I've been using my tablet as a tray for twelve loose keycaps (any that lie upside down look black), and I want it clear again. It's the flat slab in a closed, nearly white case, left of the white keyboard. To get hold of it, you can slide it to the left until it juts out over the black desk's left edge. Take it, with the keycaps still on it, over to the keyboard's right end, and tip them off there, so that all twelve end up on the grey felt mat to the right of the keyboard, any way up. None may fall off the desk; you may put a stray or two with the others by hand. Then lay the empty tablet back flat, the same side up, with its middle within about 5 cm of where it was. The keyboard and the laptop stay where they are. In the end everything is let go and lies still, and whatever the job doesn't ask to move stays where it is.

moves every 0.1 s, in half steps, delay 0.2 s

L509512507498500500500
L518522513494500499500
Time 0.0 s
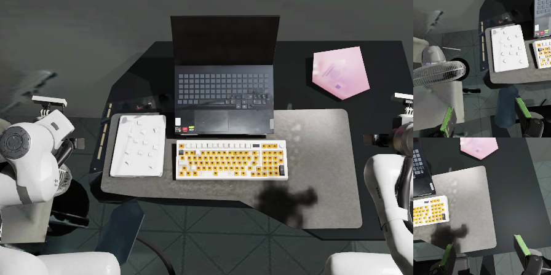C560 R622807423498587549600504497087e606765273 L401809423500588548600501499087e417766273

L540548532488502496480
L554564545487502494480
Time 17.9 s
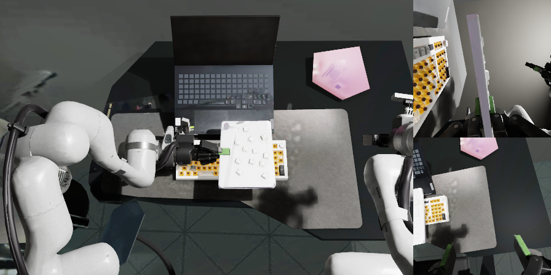C560 R622807423498587549600504497087e606765273 L523873450600499500499400501013e404777403

L583526501502500510490
L568522502503500509490
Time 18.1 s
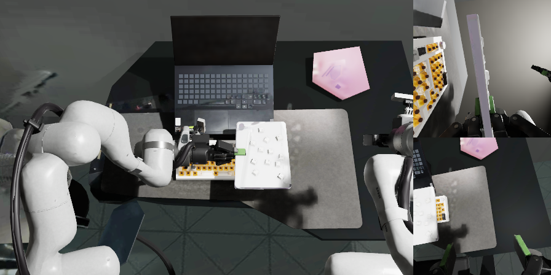C560 R622807423498587549600504497087e606765273 L535874450600501500501400502013e411780406

L542518502503500507490
L526514502503500507490
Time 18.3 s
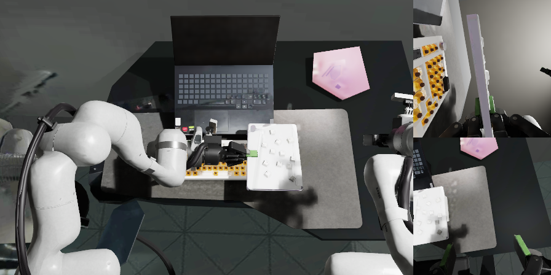C560 R622807423498587549600504497087e606765273 L544876450600504500504400502013e416782407

L506508499
L500504498
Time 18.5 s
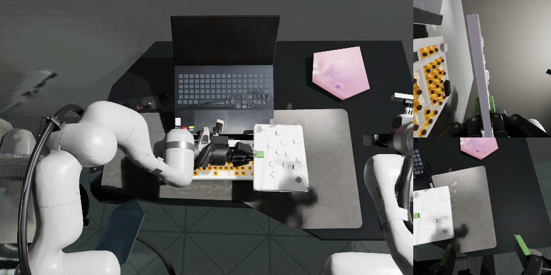C560 R622807423498587549600504497087e606765273 L548878450600506500506400502013e419784408

hold
hold
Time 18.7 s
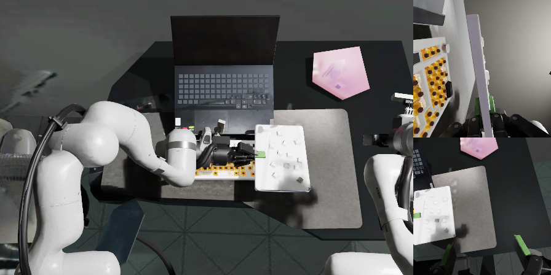C560 R622807423498587549600504497087e606765273 L549879450600507501507400502013e420784408

hold
hold
hold
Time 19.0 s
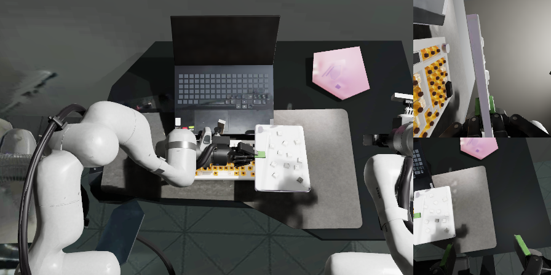C560 R622807423498587549600504497087e606765273 L549879450600507501507400501013e420784408

hold
hold
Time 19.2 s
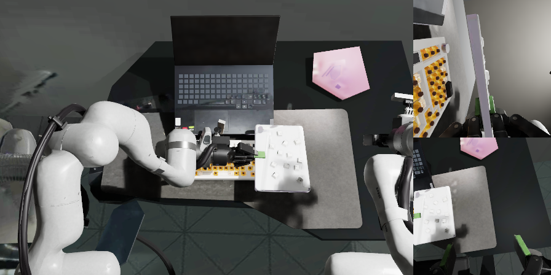C560 R622807423498587549600504497087e606765273 L549879450600508500508400501013e420784408

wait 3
L500502500
L500504500499500504490
L504510499500500510490
L507512497500500516490
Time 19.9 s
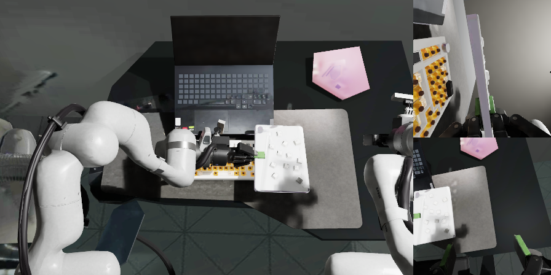C560 R622807423498587549600504497087e606765273 L549879450600508500508400500013e420784407

L511514496499500518490
L508518499499500520490
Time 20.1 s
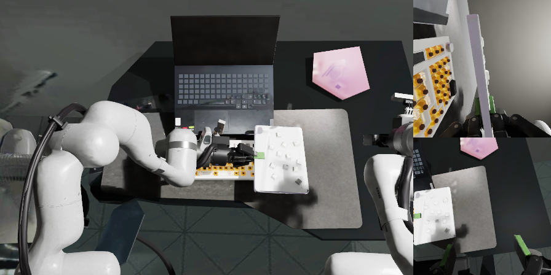C560 R622807423498587549600504497087e606765273 L549880450599513500513401500013e421782407

L508518499499500518490
L508514501500500516490
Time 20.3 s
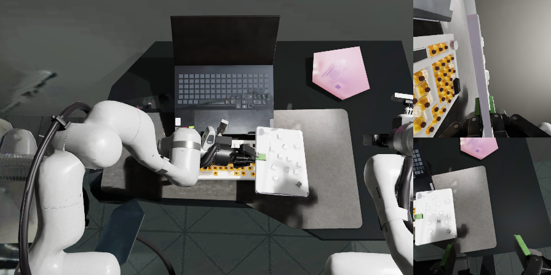C560 R622807423498587549600504497087e606765273 L550882449598520500520402500013e424780405

L508508499500500510490
L508506503501500506490
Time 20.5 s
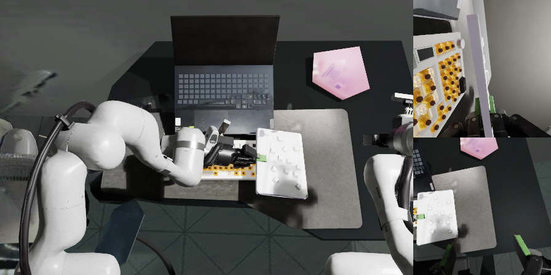C560 R622807423498587549600504497087e606765273 L550884449597526500526403500013e426779404

L508504503
L508504503
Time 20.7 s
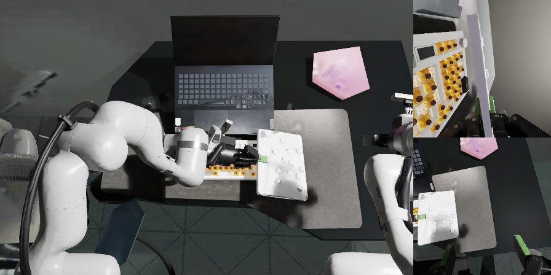C560 R622807423498587549600504497087e606765273 L551884448596529500529404500013e428778404

L508504501498498502490
L510502504
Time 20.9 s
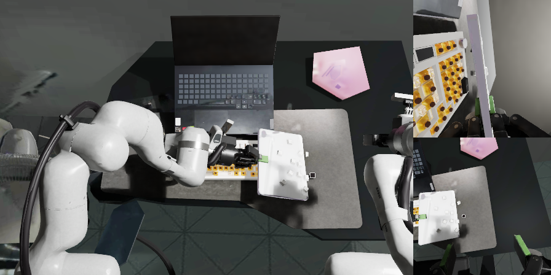C560 R622807423498587549600504497087e606765273 L552885449596530500530404500013e428778404

L512498504499498506490
L510494504501500508490
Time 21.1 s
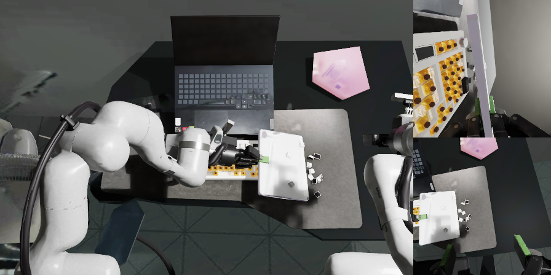C560 R622807423498587549600504497087e606765273 L552885448595530500530405500013e429779404

L508492501500500510490
L508490501499500508490
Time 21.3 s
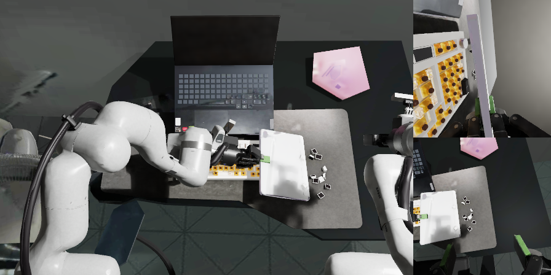C560 R622807423498587549600504497087e606765273 L553885449595532500532405500013e430778403

L504496503499500506490
L504496503501500504490
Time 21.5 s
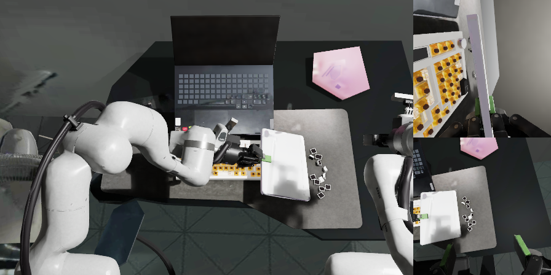C560 R622807423498587549600504497087e606765273 L554884448594535500535406500013e431777402

hold
hold
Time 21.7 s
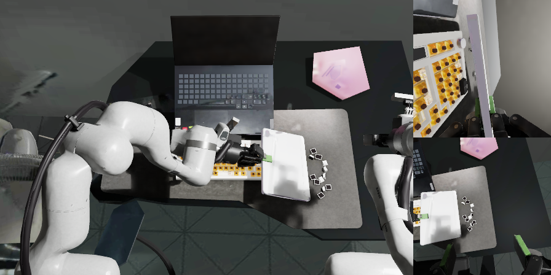C560 R622807423498587549600504497087e606765273 L554883448593537500537407500013e432776401

hold
hold
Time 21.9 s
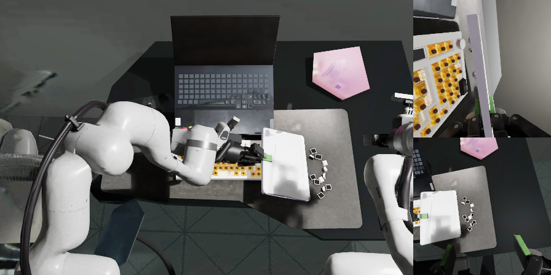C560 R622807423498587549600504497087e606765273 L554883449593538500538407500013e432775401

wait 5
L488492500
L476484500499500496490
L441462499499500492490
L419448498500500490490
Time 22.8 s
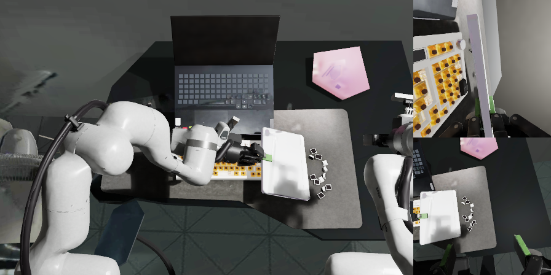C560 R622807423498587549600504497087e606765273 L553882449593538500538407500013e431775400

L389450497499500492490
L379460496499502494490
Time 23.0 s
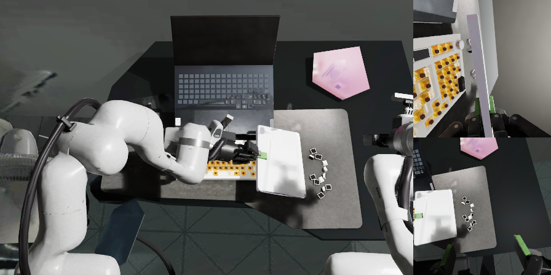C560 R622807423498587549600504497087e606765273 L547878450594535501535406500013e427771399

L365476495
L358480500
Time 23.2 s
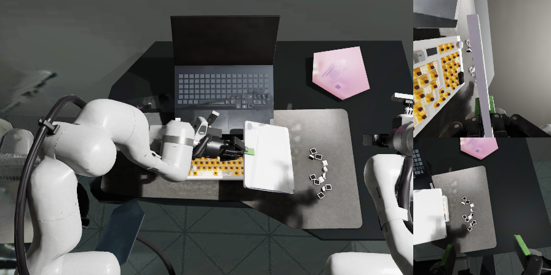C560 R622807423498587549600504497087e606765273 L536873450595532501532405500013e421765394

L359480498
L361478497
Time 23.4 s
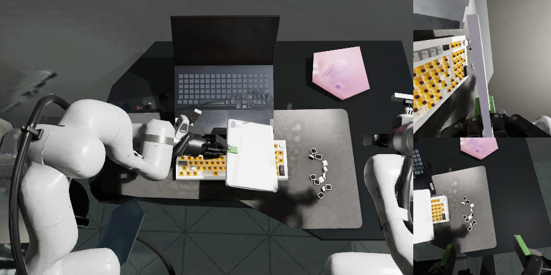C560 R622807423498587549600504497087e606765273 L521871451595532501532405500013e415760390

L361480499498502498490
L361480499
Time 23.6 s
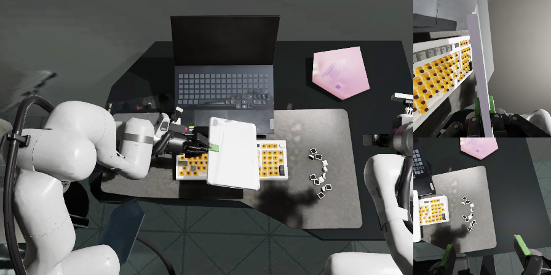C560 R622807423498587549600504497087e606765273 L506870451595532501532405500013e410756385

L358480500
L359480498498502498490
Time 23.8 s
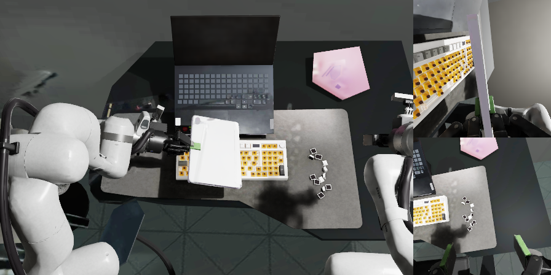C560 R622807423498587549600504497087e606765273 L491868452595531501531405500013e407753381

L362482501
L366486504
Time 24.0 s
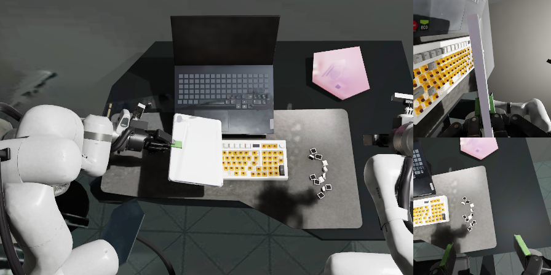C560 R622807423498587549600504497087e606765273 L476866452595531501531405500013e403752378

L373494521
L382504532500504498490
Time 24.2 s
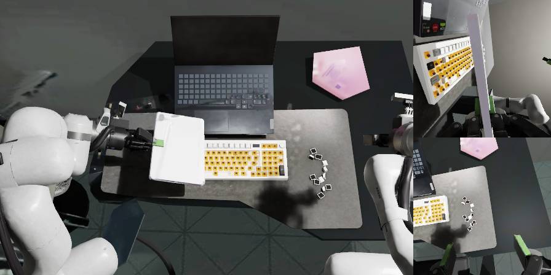C560 R622807423498587549600504497087e606765273 L461864453595531501531405500013e399751376

L396522547498504500490
L405528550498504500490
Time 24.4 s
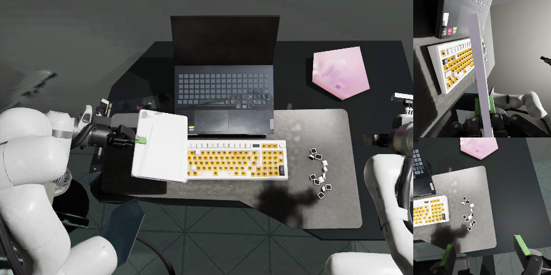C560 R622807423498587549600504497087e606765273 L448864456595531501531405500013e394753377

L437544555
L463558555
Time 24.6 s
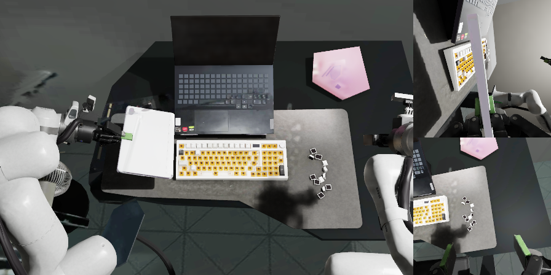C560 R622807423498587549600504497087e606765273 L437867461595531500531405500013e389758381

L490576551
L499578546
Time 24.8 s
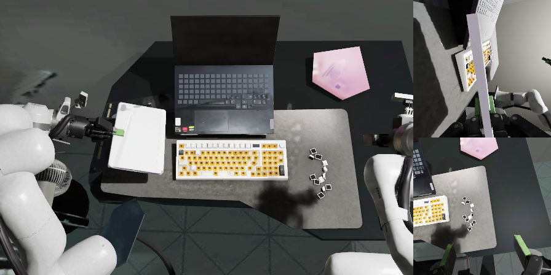C560 R622807423498587549600504497087e606765273 L431872467595531500531405499013e385764386

L500566528498502502490
L498558514
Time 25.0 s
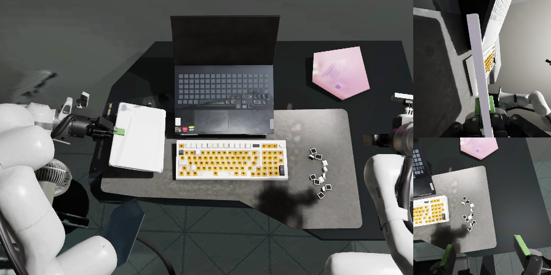C560 R622807423498587549600504497087e606765273 L430880472595531499531405499013e382772392

L498538502
L498528500500502502490
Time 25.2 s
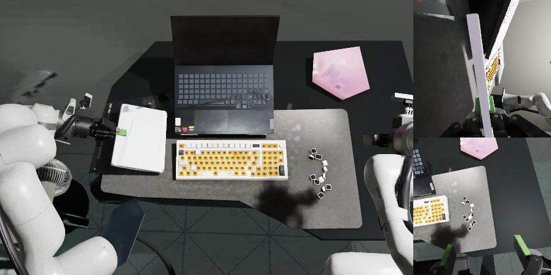C560 R622807423498587549600504497087e606765273 L430888475595532499532405500013e381778396

L500514498501502508515
L502506498500500510515
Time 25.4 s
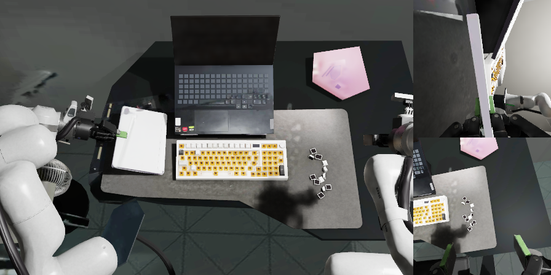C560 R622807423498587549600504497087e606765273 L430891475595532499532405500013e381780397

L501510496500500516530
L501512492499500518521
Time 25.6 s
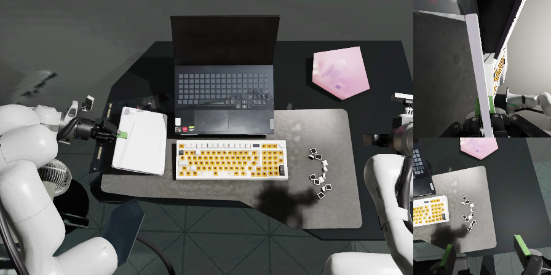C560 R622807423498587549600504497087e606765273 L430892476594534498534406499017e381780398

L497520493499500522512
L495526493499500522500
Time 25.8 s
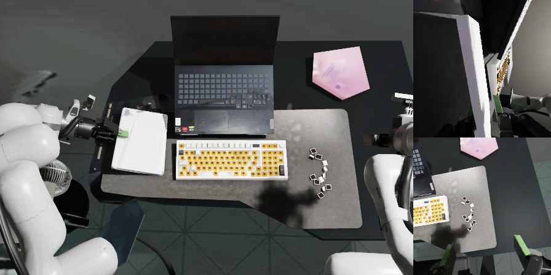C560 R622807423498587549600504497087e606765273 L430893476592539499539408499035e383778397

L495530493499500522500
L495530493499500522500
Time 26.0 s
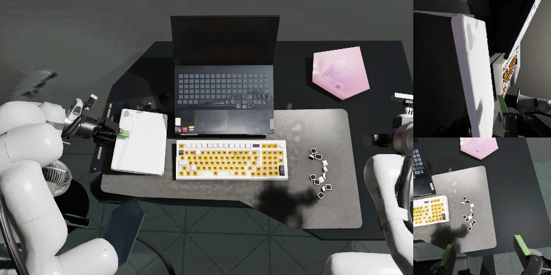C560 R622807423498587549600504497087e606765273 L430895476589546499546411499043e386775397

L497520493499500518500
L497512493498500512500
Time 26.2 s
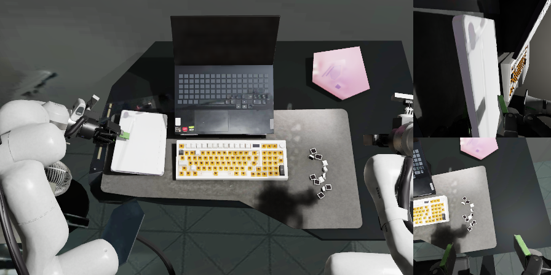C560 R622807423498587549600504497087e606765273 L430898476585553499553415499043e388774397

L495508493
L495508495
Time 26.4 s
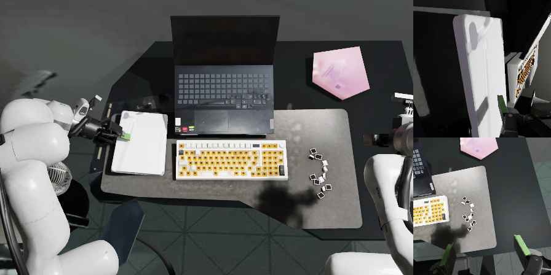C560 R622807423498587549600504497087e606765273 L430899476582557499557418499043e390773397

L497504495
L497504495
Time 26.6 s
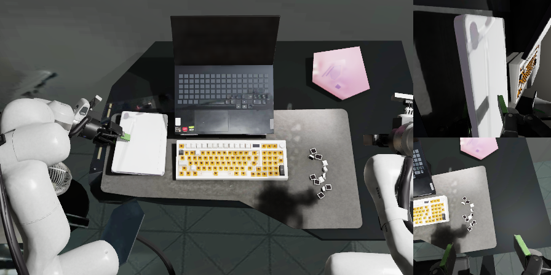C560 R622807423498587549600504497087e606765273 L430899476581558499558419499043e390772396

L497504495
L497504495
L499504496
hold
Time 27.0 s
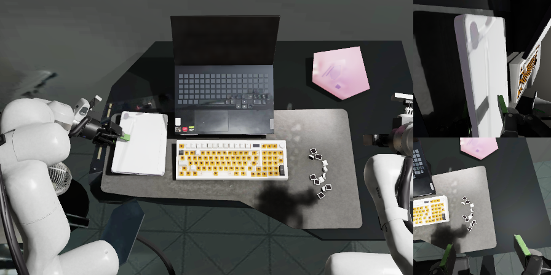C560 R622807423498587549600504497087e606765273 L429899476581559499559419500043e390772396

hold
hold
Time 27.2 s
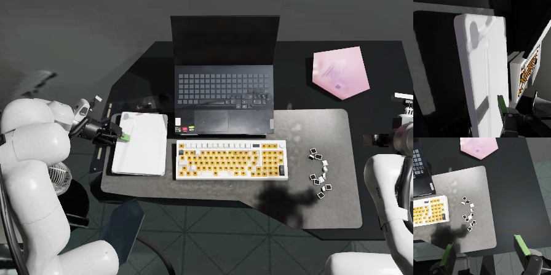C560 R622807423498587549600504497087e606765273 L429900475581559499559419500043e390772396

L494500499
L488500500
L471500502
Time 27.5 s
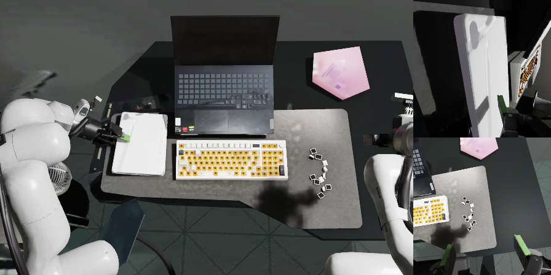C560 R622807423498587549600504497087e606765273 L429900475581559498559419500043e390772396

L461498502
L455490501
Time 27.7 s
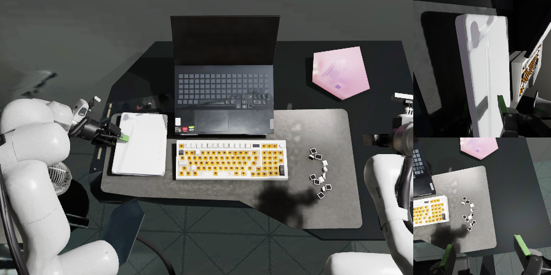C560 R622807423498587549600504497087e606765273 L428900475581559499559419500043e390773396

L460480500
L460454500502502500507
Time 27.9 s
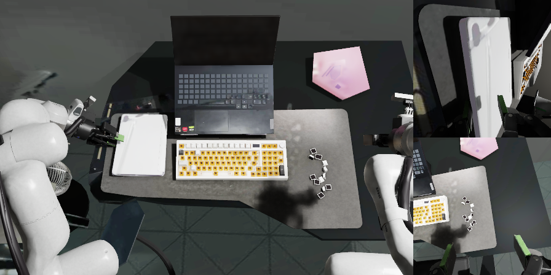C560 R622807423498587549600504497087e606765273 L423900475581559499559419500043e388773396

L458430500500502500507
L460408498500500500536
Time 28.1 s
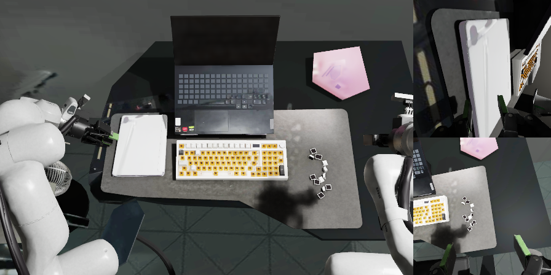C560 R622807423498587549600504497087e606765273 L419897476581559499559419499043e387772395

L464406498500500500530
L476432496500500500536
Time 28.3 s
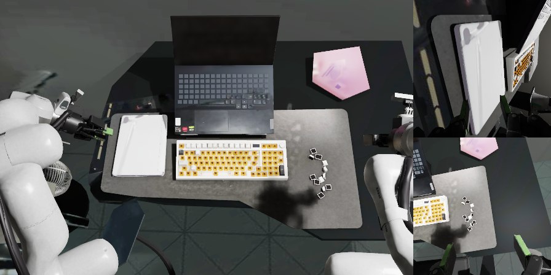C560 R622807423498587549600504497087e606765273 L414888476581559499559419499051e387768392

L484458498498500500526
L494488499498500498517
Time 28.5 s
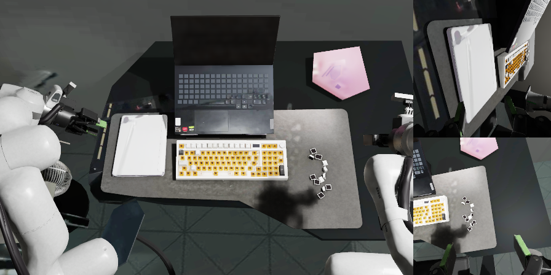C560 R622807423498587549600504497087e606765273 L411878476581559499559419499066e387764388

L498498500500500498507
hold
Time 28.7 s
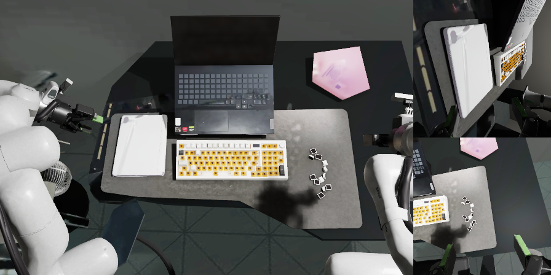C560 R622807423498587549600504497087e606765273 L410875476581559499559419499084e388763387

L500504500
hold
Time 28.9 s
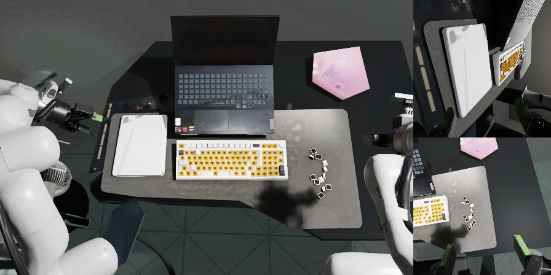C560 R622807423498587549600504497087e606765273 L410874476581558498558419499088e388763387

hold
hold
hold
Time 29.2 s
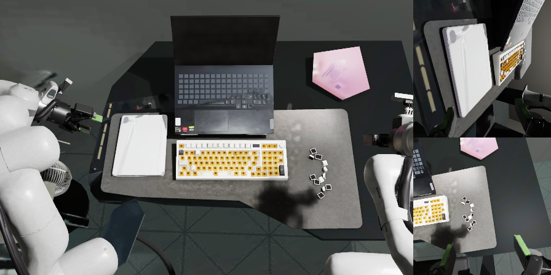C560 R622807423498587549600504497087e606765273 L410875476581558498558419499088e388763387

hold
hold
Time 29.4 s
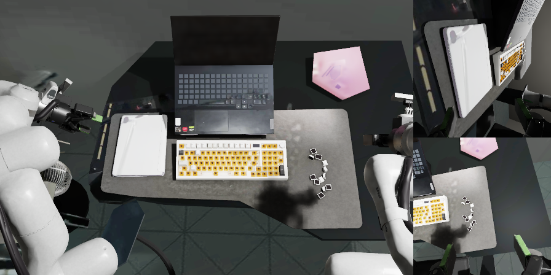C560 R622807423498587549600504497087e606765273 L409875476581558499558419499088e388763387

hold
hold
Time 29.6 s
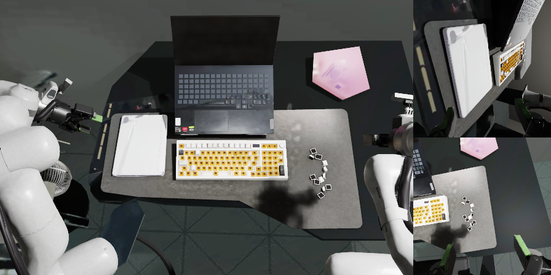C560 R622807423498587549600504497087e606765273 L410875476581558499558419499088e388763387

hold
hold
